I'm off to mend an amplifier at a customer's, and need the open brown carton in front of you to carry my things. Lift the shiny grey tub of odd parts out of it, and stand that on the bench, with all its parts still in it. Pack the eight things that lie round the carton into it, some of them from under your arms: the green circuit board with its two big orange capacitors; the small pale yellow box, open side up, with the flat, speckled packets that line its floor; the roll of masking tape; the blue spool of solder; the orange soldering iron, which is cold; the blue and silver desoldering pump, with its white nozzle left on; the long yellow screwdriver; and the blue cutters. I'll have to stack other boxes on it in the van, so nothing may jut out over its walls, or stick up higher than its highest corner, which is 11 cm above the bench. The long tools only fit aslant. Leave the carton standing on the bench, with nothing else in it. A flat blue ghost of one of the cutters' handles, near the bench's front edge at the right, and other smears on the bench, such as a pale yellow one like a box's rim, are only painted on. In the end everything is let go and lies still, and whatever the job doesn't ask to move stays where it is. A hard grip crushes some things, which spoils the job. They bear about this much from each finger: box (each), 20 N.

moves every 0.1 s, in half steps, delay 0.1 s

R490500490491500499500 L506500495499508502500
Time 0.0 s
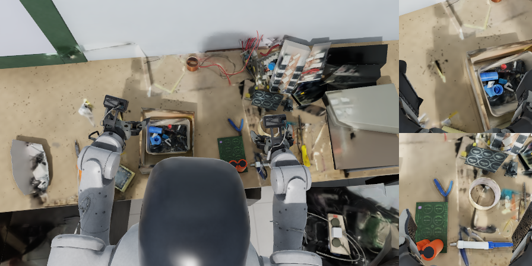C572 R563777344491558581599500511122e568772221 L446769355520555581597502475121e425768233

R481502479484500498500 L511500491498514506500
R456510461471498496491 L519500484496528512487
R444526445456498496491 L531498478495538514487
R427554438454496496486 L534506473494546515478
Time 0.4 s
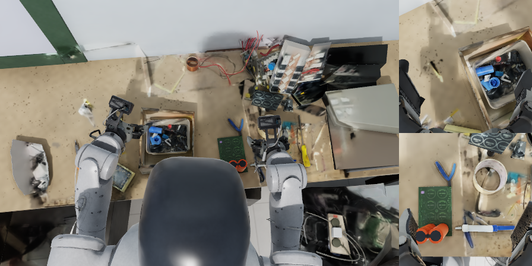C572 R558781337493572569599499511117e571771226 L451770352529558576592506460113e421767234

R425580436452496495491e702426579 L537518470494552518485
R440598432453494491488e728390607 L538536468492552521477
R473604431454494482492e662392614 L543546464492552521484
R498580452467496481493 L546554464492554519475e440474536
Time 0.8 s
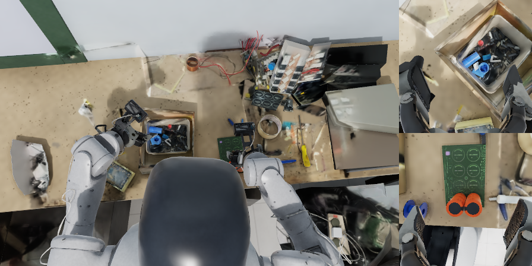C572 R541795324490590542599505512102e593763239 L459774345547566559569514429086e411764239

R494544478481498489500 L546560464492554519483e437468543
R491518491492500497500 L544564463492554521475
R500506497 L547564462492554521483
Re513484512 L543558467493548517478e468470561
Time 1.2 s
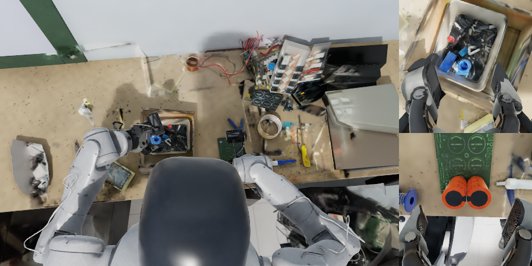C572 R540804319495595531599501513098e601755249 L469787337555576534535516408057e401759247

Re514482515 L538552471494542515486e470466562
R506500502 L522540479495532514487
L519526487496522509494
L508512496498510503500e489484522
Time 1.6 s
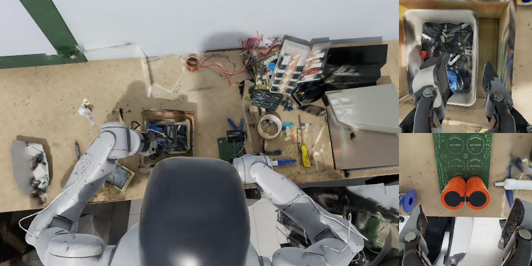C572 R540804319496595531599500513098e603753250 L475796332554582516508514401036e398755257

Re507490510 L506504499e486486512
Re507490510
hold
hold
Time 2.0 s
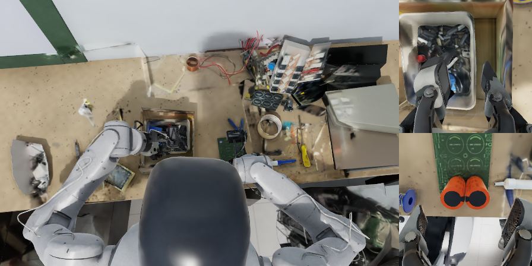C572 R540804319496595531599500513098e603752251 L476797331554583514505514401035e397753259

hold
L501512498
L501526496
L503546492e488492499
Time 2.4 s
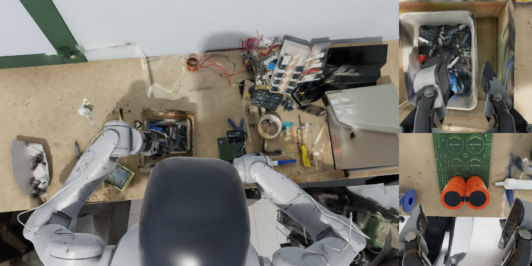C572 R540804319496595531599500513098e603752251 L476798332554583515505514401035e397753259

L503558492e485488504
L496564495
L498560496
L501548496e493492510
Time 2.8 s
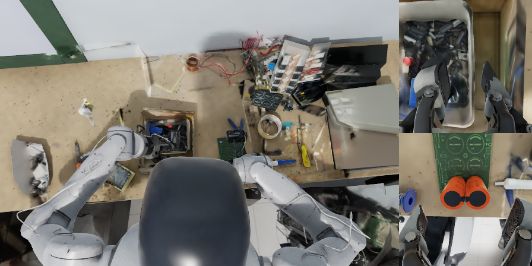C572 R540804319496595531599500513098e603752251 L477809331554583515505515401035e395752259

L502536494e484482516
L496518499500502503465
L498506499500500503465
L500500500500500500478
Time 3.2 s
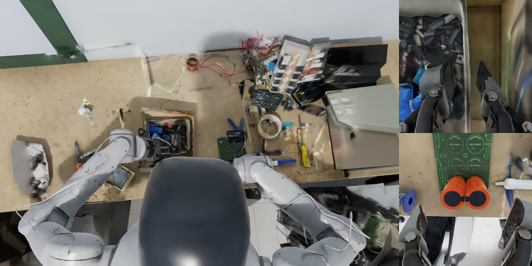C572 R540804319496595531599500513098e603752251 L477815331554583514505514401013e394751261

hold
hold
hold
hold
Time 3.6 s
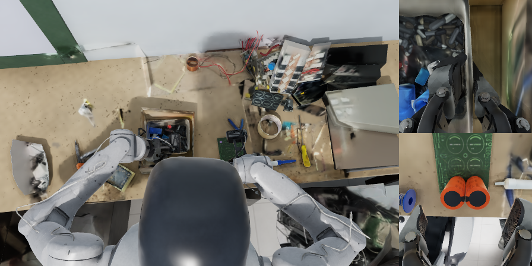C572 R540804319496595531599500513098e603752251 L477815331554583514505514401002e394751261

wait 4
L500482500
L500464500
L499424504
L500396510e466456527
L498370516e460444535
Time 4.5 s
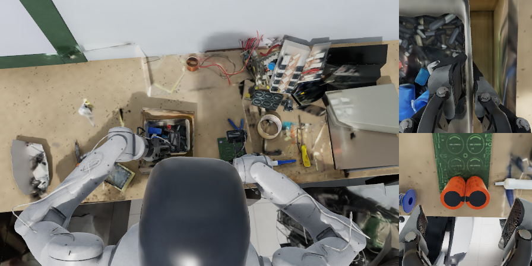C572 R540804319496595531599500513098e603752251 L477806329554583513505512401002e392748262

L488364516505498503499
L465378542506486502499
L441394568506476499499
L415442591503466502499
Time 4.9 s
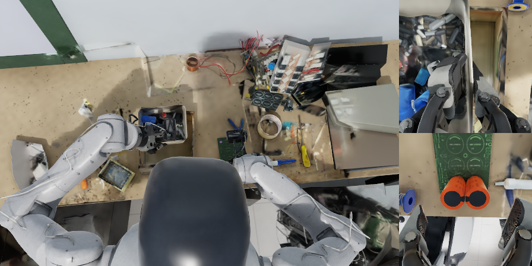C572 R540804319496595531599500513098e603752251 L473782334553583516511512401002e385739267

L404476603503460502499
L397504603502458501499
L399508603502458501499
L401520601502458501499
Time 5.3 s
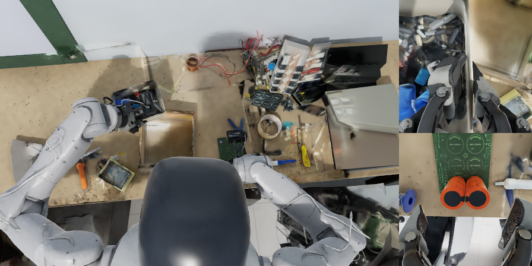C572 R540804319496595531599500513098e603752251 L454778353546583530537513408002e383735269

L406528600502460501499
L418558584500468500499
L431582571501476498499
L457598543500488500499
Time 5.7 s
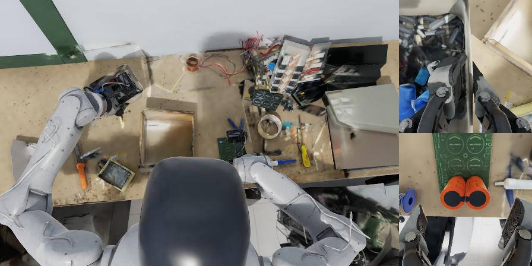C572 R540804319496595531599500513098e603752251 L437788371537583542558514420002e386737271

L478602521
L493576510
L492554504
L497522505
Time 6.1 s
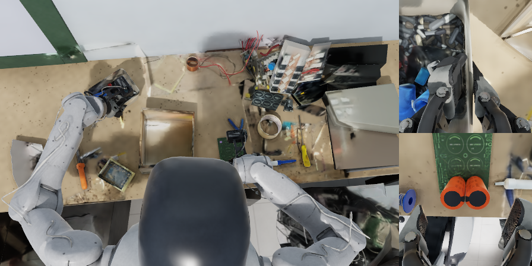C572 R540804319496595531599500513098e603752251 L432805376536583542560514422002e391741273

L498504503
L499494504
L499494504
L499496504
L499496504
L500496503
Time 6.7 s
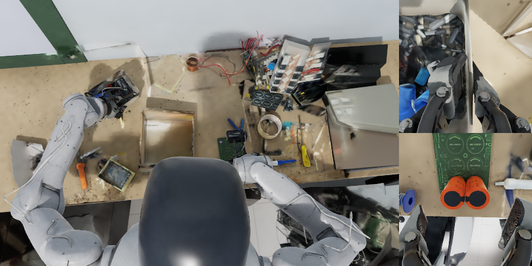C572 R540804319496595531599500513098e603752251 L432807376536583542560514422002e392741273

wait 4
L500510500
L500522500
L498536499
L500544497
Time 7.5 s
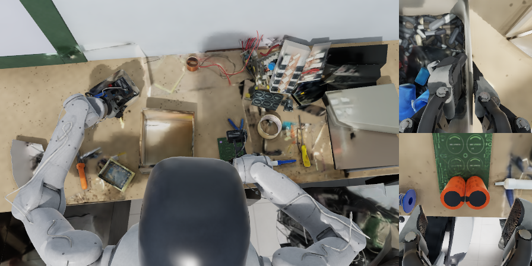C572 R540804319496595531599500513098e603752251 L432809377536583543561515422002e393742274

L501538496
L501528496
L502514497498500499528
L501508496498500499528
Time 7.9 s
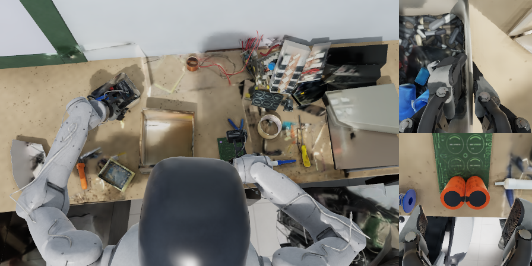C572 R540804319496595531599500513098e603752251 L432815377536583543561514422005e394743274

L501504498500500500521
L500506497500500500505
L499506494
L499506494
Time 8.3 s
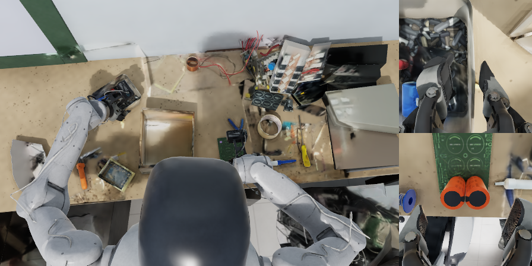C572 R540804319496595531599500513098e603752251 L432815377536583543561515422029e395743274

L498506496
L500504497
hold
hold
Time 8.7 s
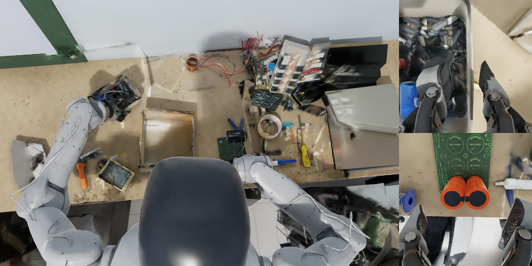C572 R540804319496595531599500513098e603752251 L432815376536583543561514422029e394743274

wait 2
R498512499 L500480500
R497524498 L498460499
R495540494 L475446470502488497500
R494550495 L454446437503476492500
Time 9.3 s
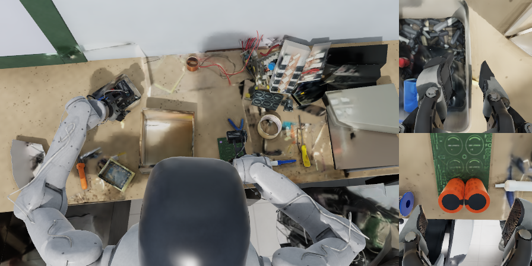C572 R540806320496595532599500513098e603752250 L432810375536582544562514423029e391742271

R496544495 L431460401501468491507
R497534493 L425464385503464490507
R496516495498500499460 L419468376501462488508
R495506497497500500460e503496507 L421470374501462488500
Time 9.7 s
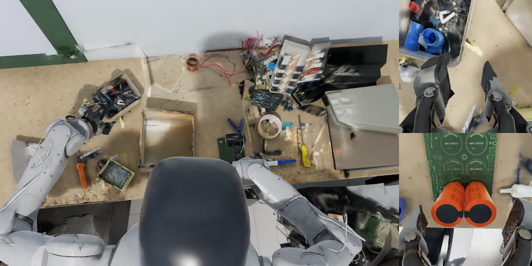C572 R540814319496595531599500513092e602754248 L418801358530578554581510441036e376733251

R496500499499500502460 L426476388500468493506e448384404
R502500501500500500460 L455488419498480496500e476428434
R502500501501500498460 L455484419500476493500
R500500500501500498460 L463486439501482496500
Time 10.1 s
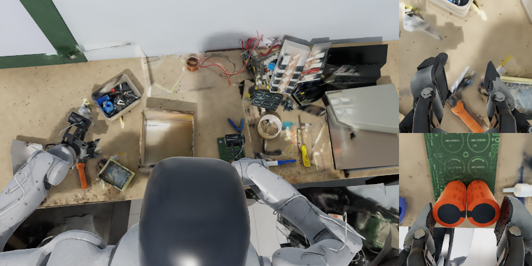C572 R540814319496595530599500512077e602754249 L407796339523576561591505460042e367717232

L449486427499480494500e527514391
L442476416500474493500
L446484427501480496506
L463492452501492498506
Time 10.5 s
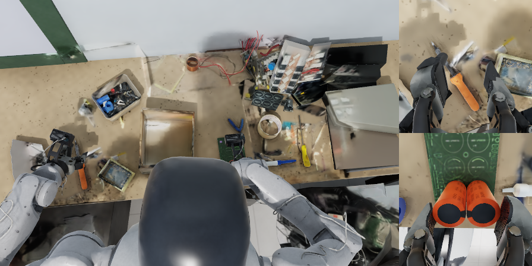C572 R540814319496595531599500512077e602754249 L397793325517575564596501473043e372717212

L481496479
L492498494
hold
hold
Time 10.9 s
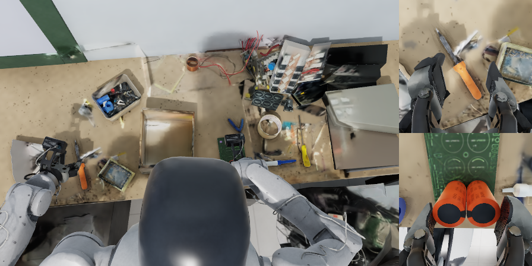C572 R540814319496595531599500512077e602754249 L394792320516575565597500475048e374717205

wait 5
R500482500
R500464500
R495426511502494501490
R490400517504490501490
R467392535506470502490
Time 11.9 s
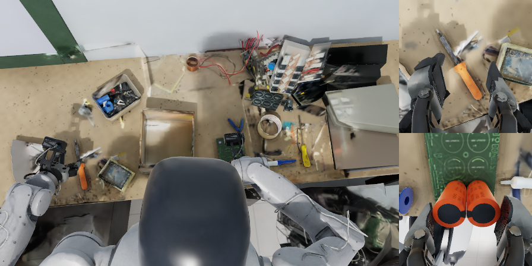C572 R538806318495596528599500515077e603751253 L394792320516574565597500475048e374717205

R448400549504450501490
R438418556504444501490e489444591
R437434561506444499490
R431452559506444499490
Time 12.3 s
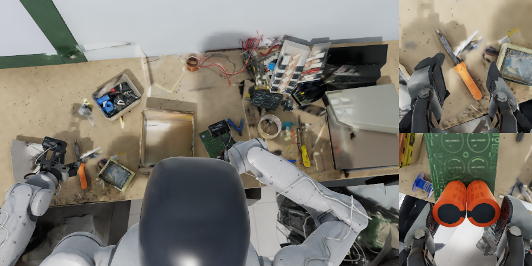C572 R528789325485596525588501548077e602742267 L394792320516574565597500475048e374717206

R425462557503444502490
R423474553502444501490e454460571
R423480556502446501490e453450569
R429486558503446500490
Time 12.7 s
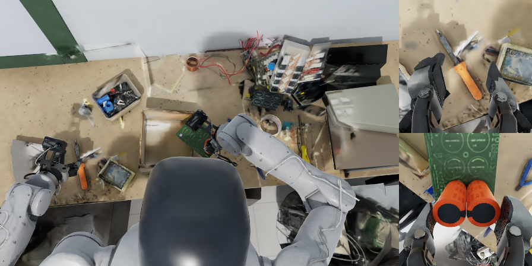C572 R514784334476595518560501580077e592737280 L394792320516574565597500475048e374717206

R426488558502446501490
R421492552502444501490
R419492551502444501490e419444555
R427492546500450503490e419436551
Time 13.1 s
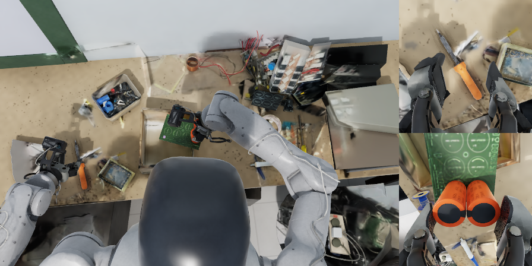C572 R499783344470595507523500597077e579730291 L394792320516574565597500475048e374717205

R441490548503456500490
R456492537501470498490
R462494522500482500490
R480494510500492503490e476474510
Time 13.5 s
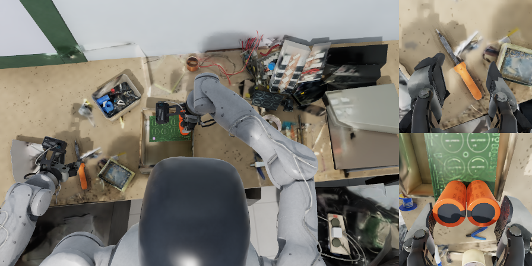C572 R489783351470595499495500600077e565722297 L394792320516574565597500475048e374717205

R491494506e495480506
R503496507
R502496504
R500496503
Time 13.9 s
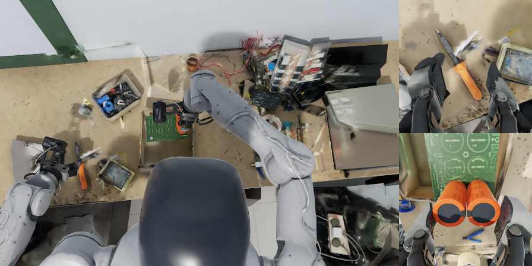C572 R487783352470595498493500600077e563719298 L394792320516574565597500475048e374717205

R499496502
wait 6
R498516496
R496530495
R497560493
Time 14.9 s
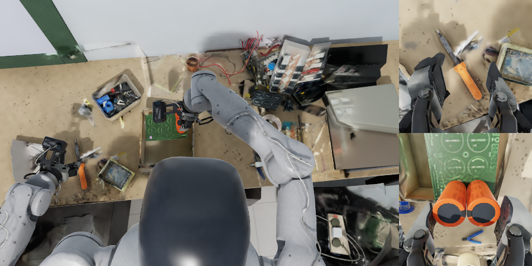C572 R487783352468595499493499600077e563720298 L394792320516574565597500475048e374717205

R499580494
R501592491e480528493
R500592493e476526493
R503582495
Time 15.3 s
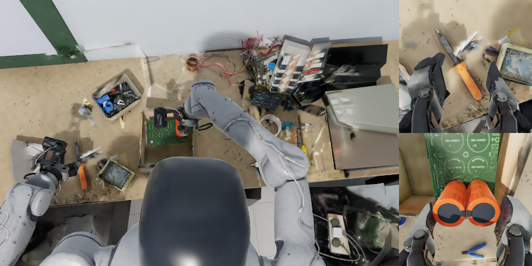C572 R487798352468595499493499600077e560725297 L394792320516574565597500475048e374717205

R502574494
R499556494
R499540494
R498520496498498499514
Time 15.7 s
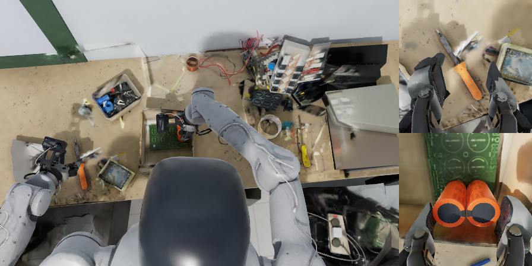C572 R487810352469595499493499600077e556729295 L394792320516574565597500475048e374717205

R501510496498498499512
R501504498500498497510
R501504498
R501504498
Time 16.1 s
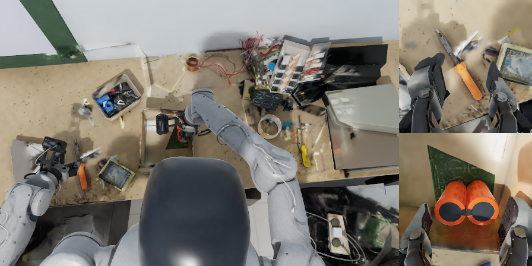C572 R486811352469595498492500600087e555730295 L394792320516574565597500475048e374717205

R504506498
R504504498
R503504500
hold
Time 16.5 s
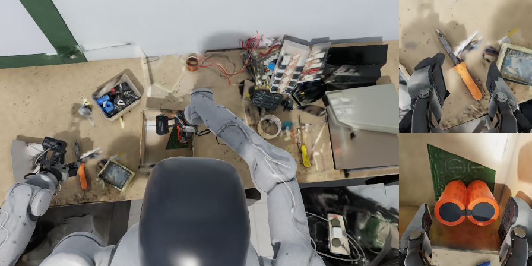C572 R487811352470595498492500600087e555729295 L394792320516574565597500475048e374717205

hold
hold
hold
R498480499 L498510496496492499500
R498460499 L497518493491486499500
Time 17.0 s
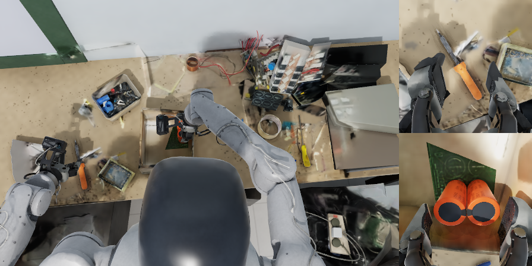C572 R487811351470595498492500600087e556729295 L393792320515575565597500477048e374717206

R519426501500510503500 L502538487484476498500
R540406502503518502500 L502552484478468499500
R594434499503536502494 L505564479472462497500
R631472493503550502494 L504568481470458498500
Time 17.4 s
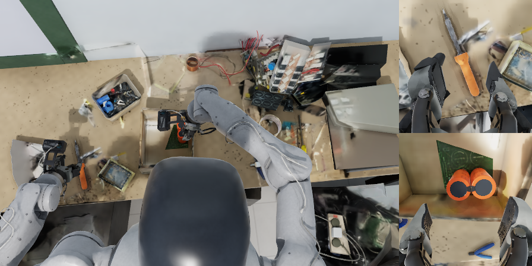C572 R491798350469595501502500600086e567726295 L392800318502582557600499498048e374719209

R658504485502556501490 L503564482472462497500
R656510482500556503493 L503558485475466497500
R654516480500554503491 L503542490481476499500e507536532
R653520479500552503494e603518411 L503528495488484499500e508530520
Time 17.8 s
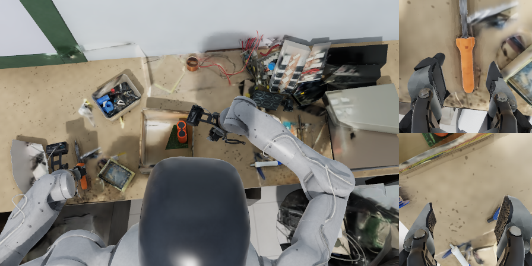C572 R519798348470594514539498592076e593728285 L391812314490591540597500525048e372725218

R653524479502552501491e589516406 L502514497494492498500
R653526479500554503493 L502506497
R651528478500552503490
R653528479500552500493
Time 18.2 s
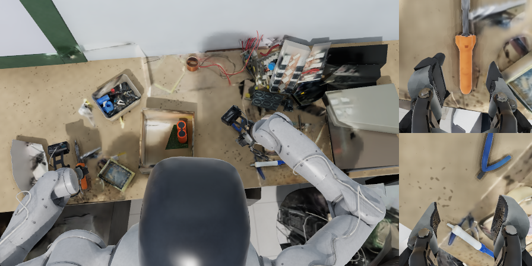C572 R548802345476593526570499571066e610729268 L392814314489593536595500530048e373728221

R651530478500552500490 L500504497
R650530480500552500493 L500504497
R651530478500552500490e531492429
R653530479502552501493e525492437
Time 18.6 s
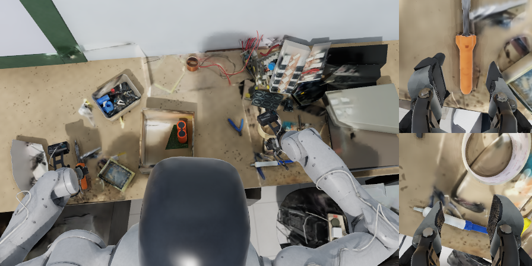C572 R576808341485593534591499542054e619726254 L392815314489593536595500530048e373728221

R641530478500548503491
R630528477498544499494 Le506508495
R594518486498532499495 Le506510495
R563512491500520500500
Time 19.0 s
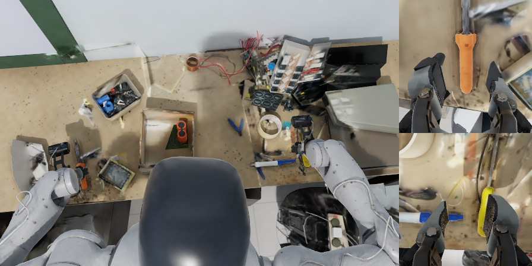C572 R601814338495593537599500512045e623724245 L392815313489593535596500530048e373729221

R531504498502510501500
R516500499
R506498502
R504496501
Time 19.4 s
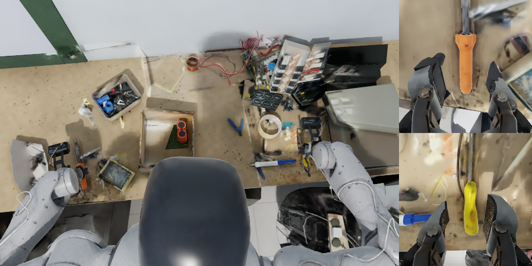C572 R606815337497593537600501506044e624724243 L392815313489593535595500530048e374729220

R504496501
hold
hold
hold
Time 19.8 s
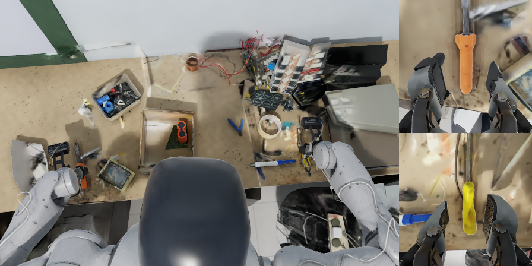C572 R607815337498593537600500505044e624724243 L392815313489593536595500530048e374729220

R503514500
R504526498
R503544495
R501552496
R498544496
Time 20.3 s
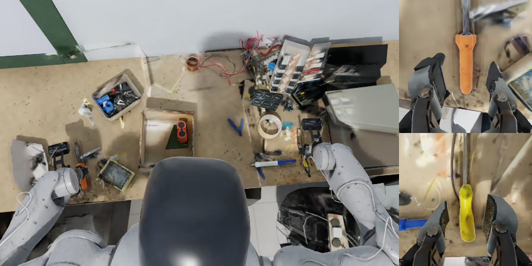C572 R608820337498592538600501505044e623726244 L392815313489593536595500530048e374729220

R497532498
R498516499498498499460
R500510497498498499460
R498504499500500500470
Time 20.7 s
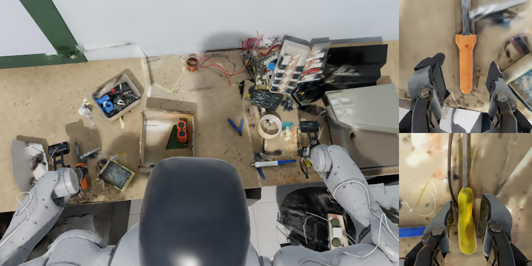C572 R608825337498593538600500506024e622728245 L392815313489593536595500530048e374729220

R498502499500500500484
R498502499500500500484
R498502499500500500484
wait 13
R498482499
R497460498
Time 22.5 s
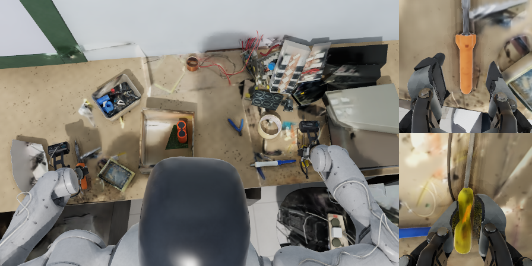C572 R608825337498593538600500506017e622728245 L392815313489593536595500530048e374729220

R464432502500492500490
R433414508501484498490
R394408510503478500490
R380408510504476501490
